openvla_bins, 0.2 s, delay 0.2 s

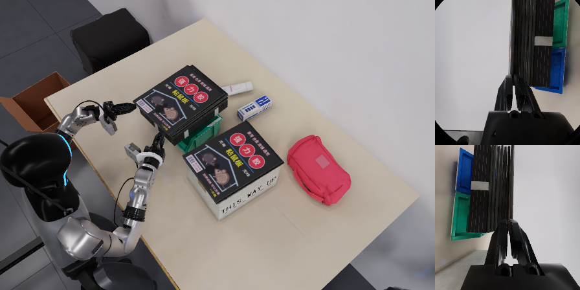R -179 -34 1212, 20 -80 56, 0 -57 -82, 3. L -284 -128 1269, 97 -21 14, 0 56 83, 5. Camera 1151, 0 -55 -84

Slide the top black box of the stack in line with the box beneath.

132 126 130 128 128 128 9 132 125 130 128 126 125 12
